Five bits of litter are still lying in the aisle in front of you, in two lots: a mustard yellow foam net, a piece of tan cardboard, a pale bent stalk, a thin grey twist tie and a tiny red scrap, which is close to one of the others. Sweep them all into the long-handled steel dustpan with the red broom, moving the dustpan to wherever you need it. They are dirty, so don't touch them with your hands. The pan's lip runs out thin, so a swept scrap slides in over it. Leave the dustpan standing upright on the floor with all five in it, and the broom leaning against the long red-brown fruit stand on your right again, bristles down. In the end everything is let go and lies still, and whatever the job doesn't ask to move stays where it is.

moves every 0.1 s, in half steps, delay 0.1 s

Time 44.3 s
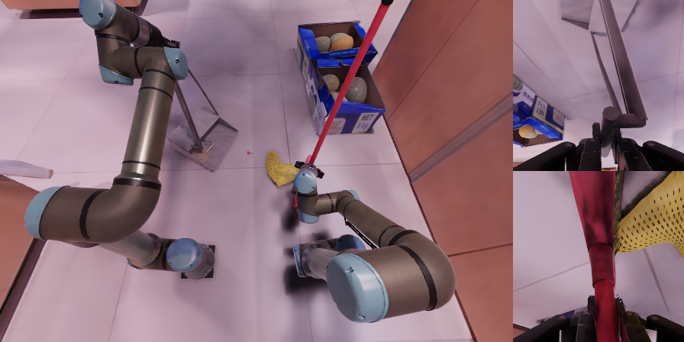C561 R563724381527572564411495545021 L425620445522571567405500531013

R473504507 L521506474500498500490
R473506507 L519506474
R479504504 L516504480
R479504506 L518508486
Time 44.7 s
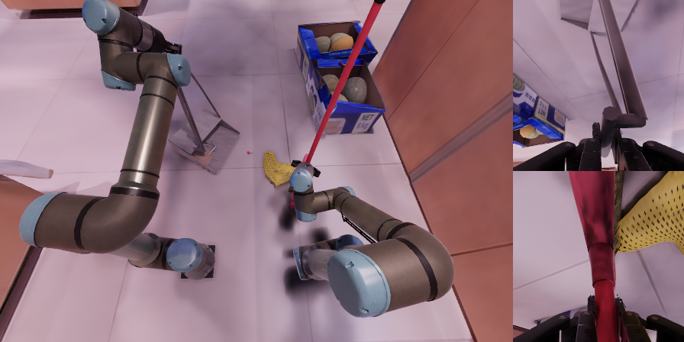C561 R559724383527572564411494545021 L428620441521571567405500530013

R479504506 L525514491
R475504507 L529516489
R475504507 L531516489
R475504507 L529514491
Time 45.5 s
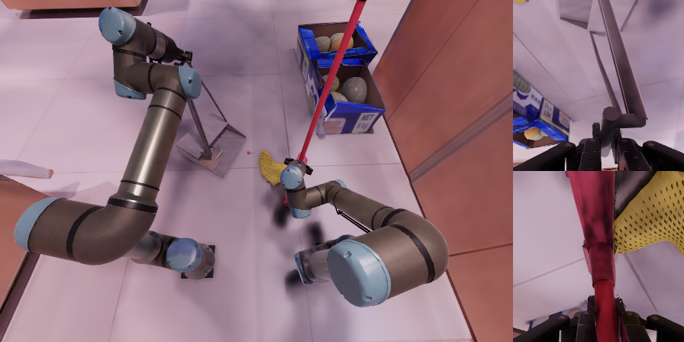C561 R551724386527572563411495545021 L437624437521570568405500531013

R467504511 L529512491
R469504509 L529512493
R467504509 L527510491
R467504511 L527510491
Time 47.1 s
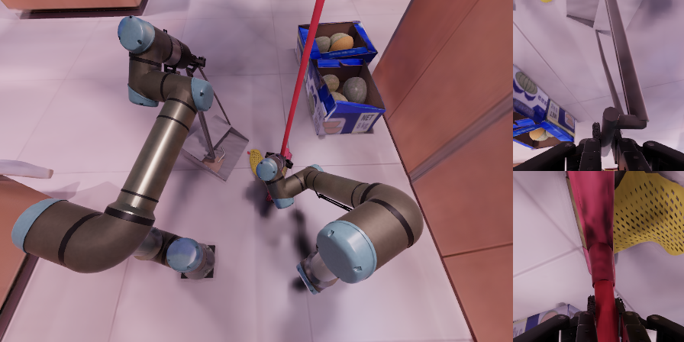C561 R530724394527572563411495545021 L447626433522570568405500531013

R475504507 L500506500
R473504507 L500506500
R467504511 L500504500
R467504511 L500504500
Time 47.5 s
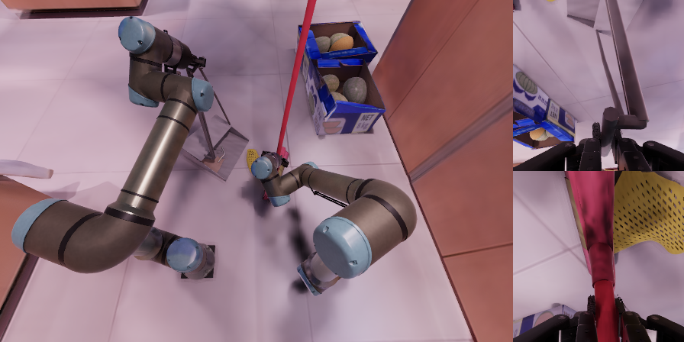C561 R525724396527572563411495545021 L447626433522570568405500531013

R467502511 L500504502
R467502509 L500504502
R467502509 L500504502
R467504511 L500504502
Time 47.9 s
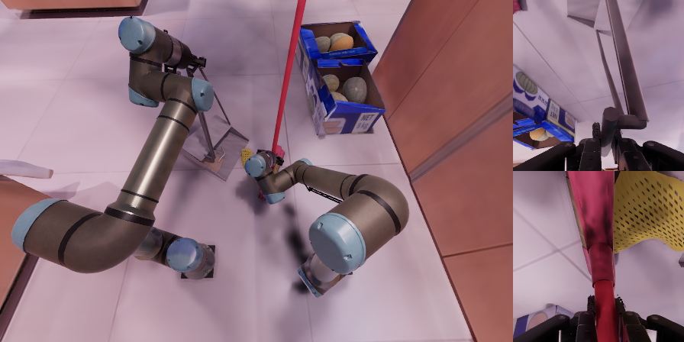C561 R520724398527572563411495545021 L448626433522570568405500531013

R475504507 L500504502
R475504507 L500504502
R473504507 L500504502
R467504511 L500504502
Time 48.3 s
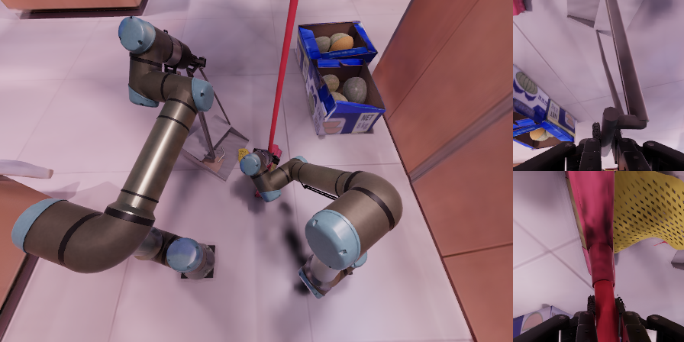C561 R515724399527572563411495545021 L448626433522570568405500531013

R467504511 L500504502
R467504511 L500504502
R467504511 L500504502
R467504511 L500504502
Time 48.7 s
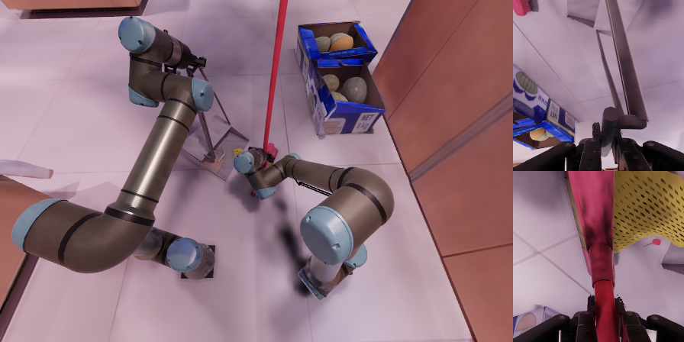C561 R510724402527572563411495545021 L448626433522570568405500531013

R467502511 L500504502
R475502507 L500504502
R475504506 L500504502
R473504507 L500504502
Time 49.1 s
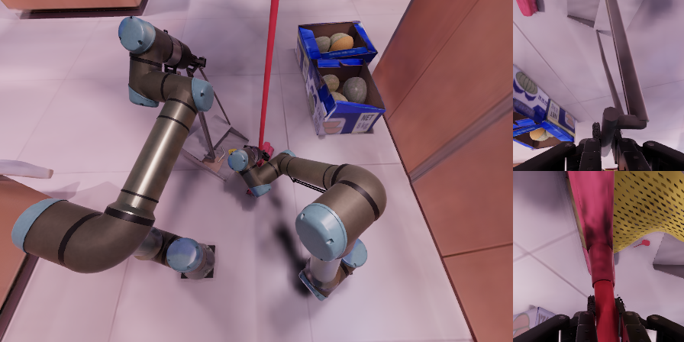C561 R505724403527572563411495545021 L448626433522570568405500531013

R465504510 L500504502
R467504511 L500504502
R467504511 L500504502
R467504509 L500504502
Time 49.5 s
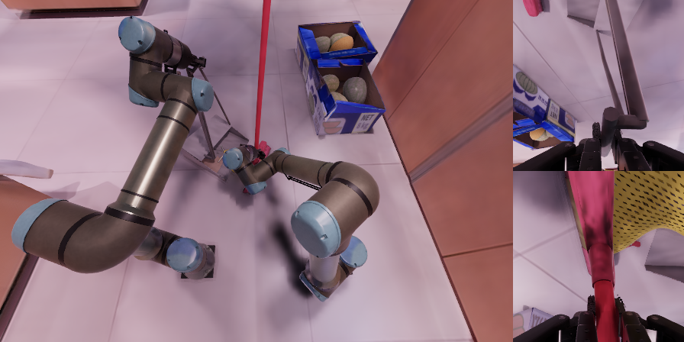C561 R499724405527572563411495545021 L448626433522570568405500531013

R467502511 L500504500
R467504509 L500504500
R475504507 L500504502
R475504506 L500504502
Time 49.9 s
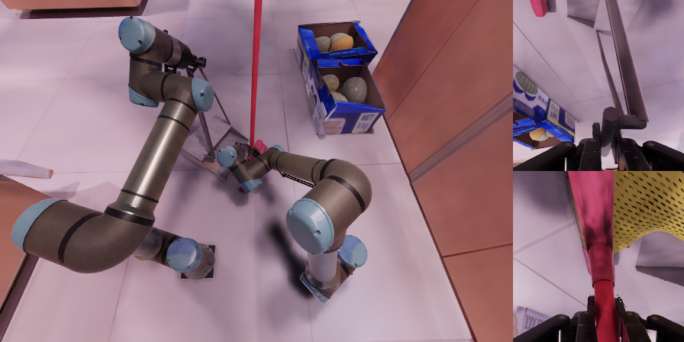C561 R494724408527572563411495545021 L448626433522570568405500531013

R473502507 L500504502
R467502511 L500504500
R467502511 L500504500
R467502511 L500504502
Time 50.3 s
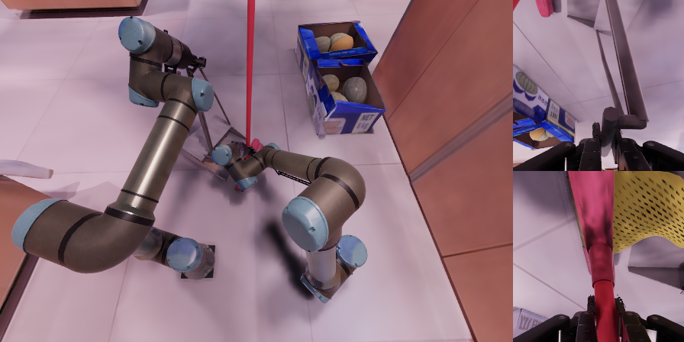C561 R489723409527572563411495545021 L448626433522570568405500531013

R467502511 L500504502
R467502511 L500504502
R469502509 L500504502
R475502506 L500504502
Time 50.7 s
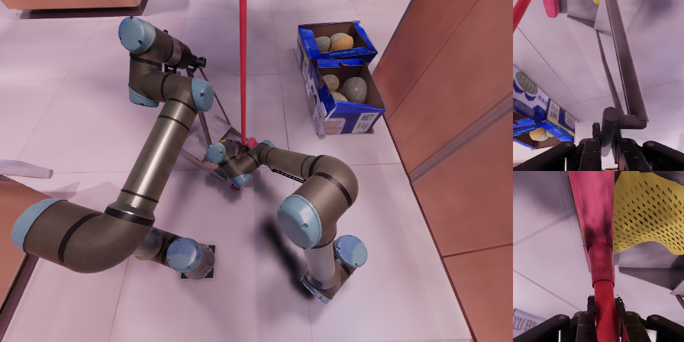C561 R484723411527572563411495545021 L448626433522570568405500531013

R475504506 L500504502
R473502507 L500504500
R467502511 L500504500
R467500511 L500504502
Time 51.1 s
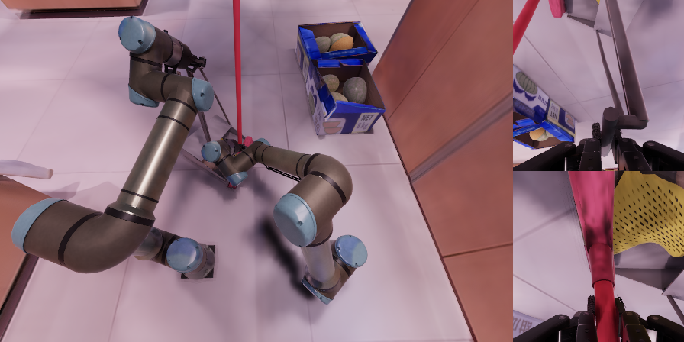C561 R479723413527572563411495545021 L448626433522570568405500531013

R467502511 L500504502
R479502506 L500504502
R488492503 L500504502
R496480500 L500504502
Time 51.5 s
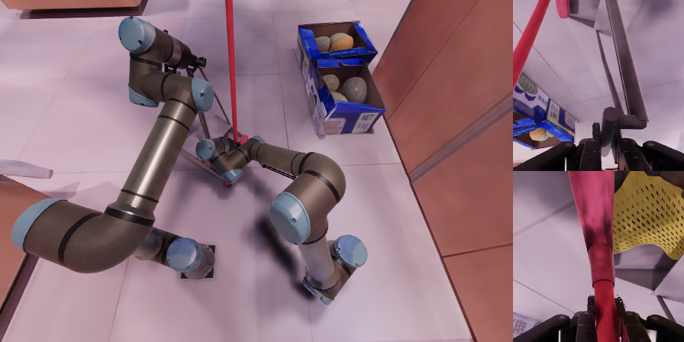C561 R474723415527572563411495545021 L448626433522570568405500531013

R494470499 L500504502
R496472500 L500504500
R506478497 L500504502500500500540
R517482492 L500504502500500500540
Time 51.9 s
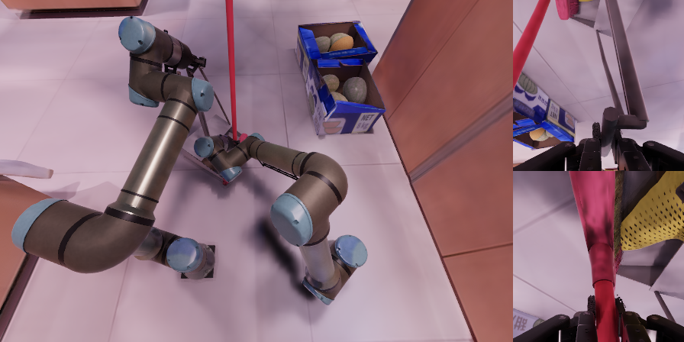C561 R474719415527573563411495545021 L448626433522570568405500531013

R527480489 L500504500498500500540
R527480489 L500500500500500500540
R525482493 L500500500500500500532
R517480488504488500490 L500488502502500500520
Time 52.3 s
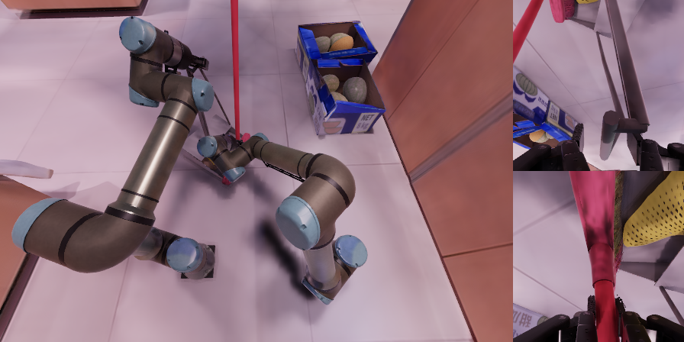C561 R478716413527573563411495545021 L448627433521571567405500530054

R516478486506474501490 L500478500500500500507
R512478481506470499490 L500472500
R512478483506470499490 L500474500
R512478483506470499490 L500474500
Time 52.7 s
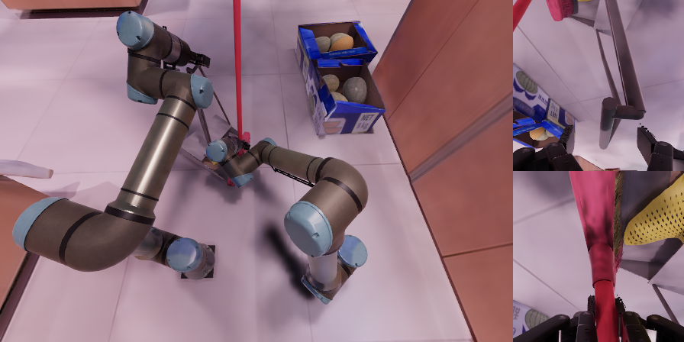C561 R481713411518571568405494532021 L447623433521571567405500530068

R512480483506472499490 L500474500
R512480483506472499490 L500474500
R510478481508470499490 L500474500
R512478483508470501490 L500476500
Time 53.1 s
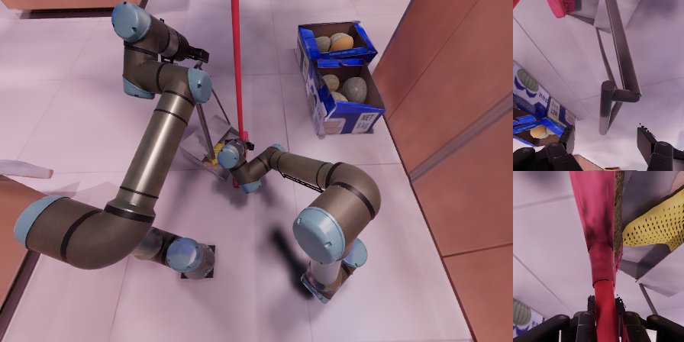C561 R482709407506568573401494514021 L447619433521571567405500530068

R512478483506470501490 L500476500
R512480483506470499490 L500474500
R512480483506472499490 L500474502
R507488491504484498490 L500484502
